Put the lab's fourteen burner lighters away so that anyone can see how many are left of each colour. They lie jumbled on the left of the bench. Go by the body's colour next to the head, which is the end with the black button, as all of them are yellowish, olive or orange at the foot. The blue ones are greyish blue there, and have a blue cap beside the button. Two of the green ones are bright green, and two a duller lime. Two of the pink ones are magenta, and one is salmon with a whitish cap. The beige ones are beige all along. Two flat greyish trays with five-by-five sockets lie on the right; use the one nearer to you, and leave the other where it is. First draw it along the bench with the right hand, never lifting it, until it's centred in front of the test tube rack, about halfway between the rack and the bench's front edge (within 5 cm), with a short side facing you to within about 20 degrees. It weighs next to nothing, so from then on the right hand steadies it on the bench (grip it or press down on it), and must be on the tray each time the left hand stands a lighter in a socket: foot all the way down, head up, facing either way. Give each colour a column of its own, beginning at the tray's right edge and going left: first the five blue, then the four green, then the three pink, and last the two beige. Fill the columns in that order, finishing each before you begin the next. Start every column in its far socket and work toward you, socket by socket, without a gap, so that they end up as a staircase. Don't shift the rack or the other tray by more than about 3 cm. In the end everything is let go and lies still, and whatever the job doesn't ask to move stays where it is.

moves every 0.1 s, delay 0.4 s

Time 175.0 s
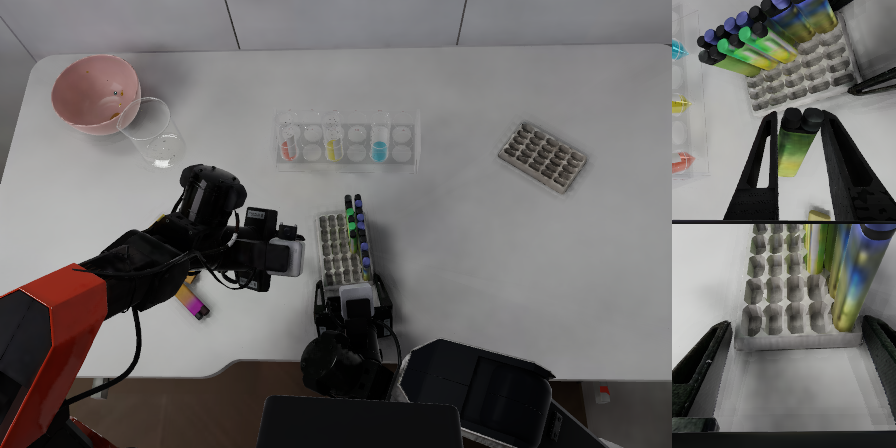C566 R496715319490536593599502510077 L482693324573565523492540409023

L519510497487496486490
L517512498489497489490
L514513499491499492490
L511513499493500494490
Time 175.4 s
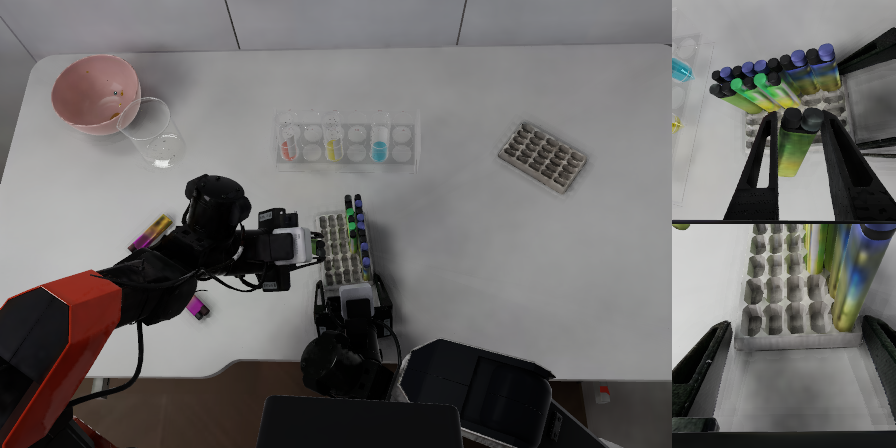C566 R496715319490536593599502510077 L489690323584549523509528405023

L509513499496500497490
L508513499
L507512499
L507511500
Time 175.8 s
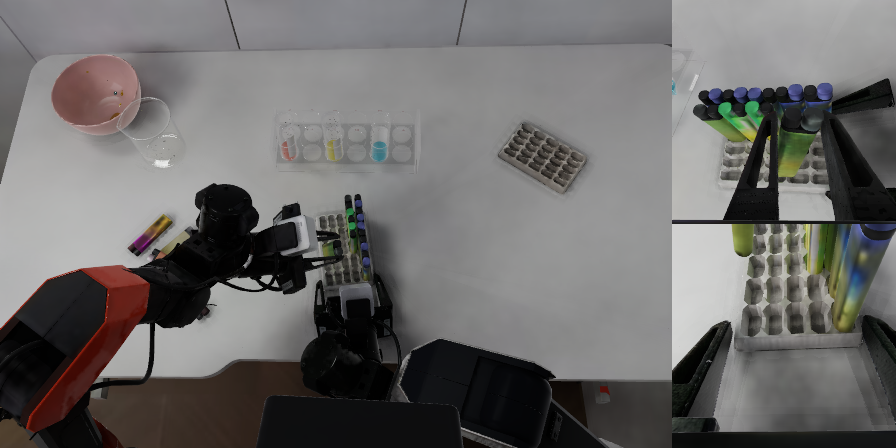C566 R496715319490536593599502510077 L495691323590538521516515403023

L507510500
L505508499
L503505499
L502503499
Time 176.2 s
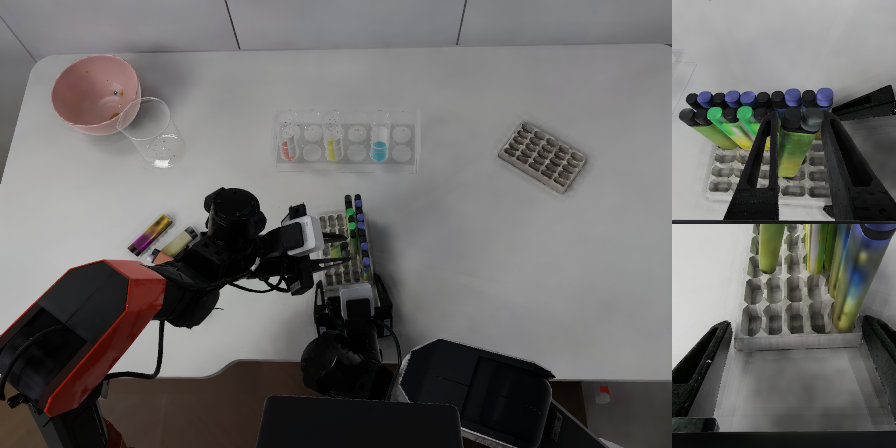C566 R496715319490536593599502510077 L497694324590538520516514402023

L502503499
L502503499
L502503500
L501502499
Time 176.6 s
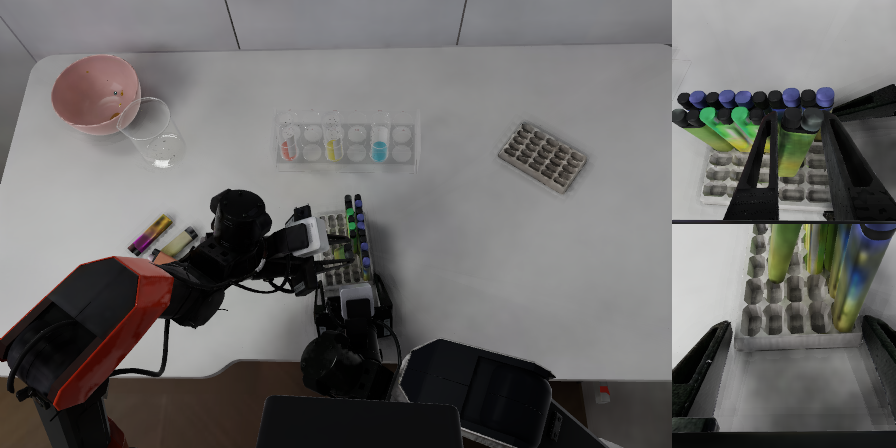C566 R496715319490536593599502510077 L497695324590538520516513402023

hold
hold
hold
hold
hold
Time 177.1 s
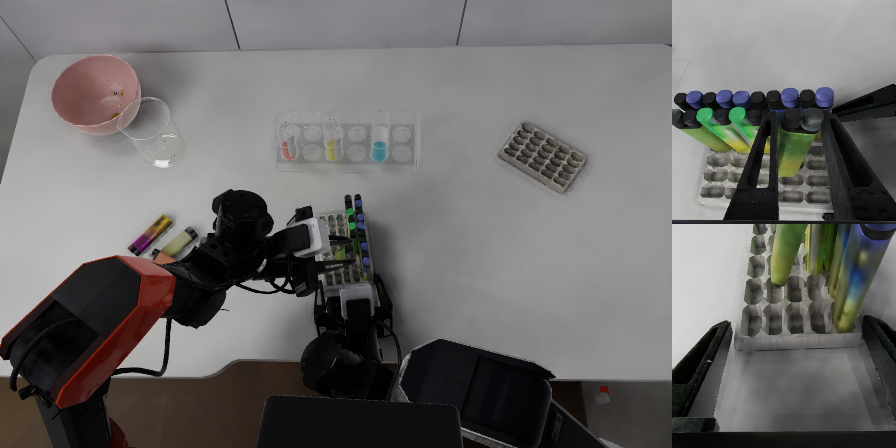C566 R496715319490536593599502510077 L498696323590539520516513402023

hold
L505503502500500502490
L510506503500500505490
L509505502500500503490
L505504500
L501505500
L500506500
L500507500
L501506500
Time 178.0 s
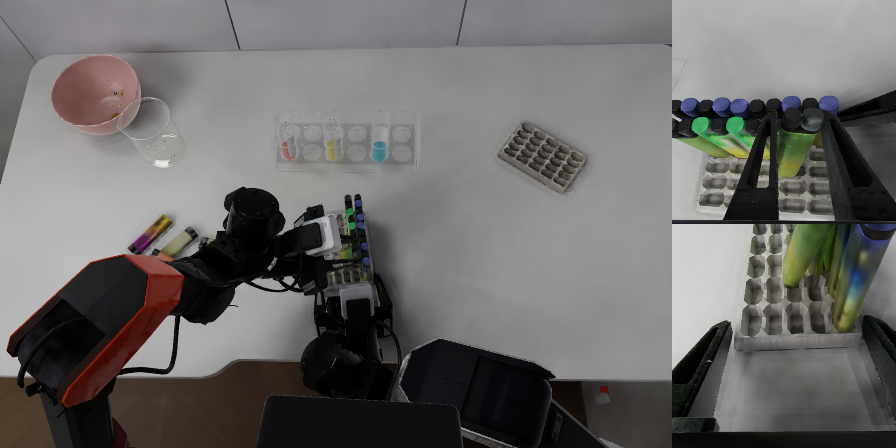C566 R496715319490536593599502510077 L501697324589542520516514402023

L501505499
L501503498
L501504497
L501504497498500499490
